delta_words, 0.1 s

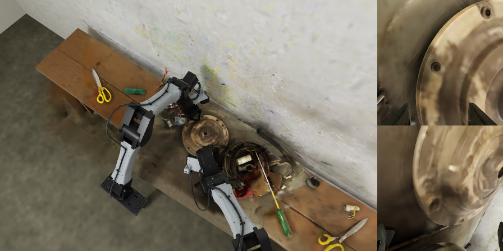R 94 978 278, 8 79 61, 0 -62 79, 98. L 29 993 487, 38 92 -12, 50 -32 -81, 49. Camera 1056, 0 92 40, 100 0 0

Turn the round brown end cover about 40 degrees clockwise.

R left 11 down 5 away 11 tipaway 1 ccw 1 tipleft 1 open 1 L right 18 up 17 near 1 tipaway 1 cw 1 tipright 2 open 1
